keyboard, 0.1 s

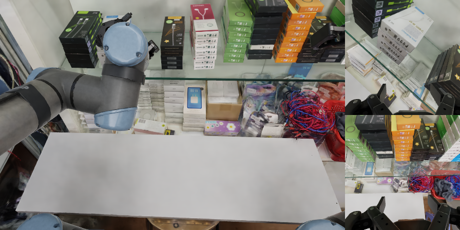R 370 341 477, 1 87 49, 100 0 -3, 88. L -116 449 576, -9 71 70, 76 -41 51, 88. Camera 518, -2 76 65, 100 2 0

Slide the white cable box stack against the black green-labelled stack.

L> a1 f3 w4 i1 q3 l2 x40
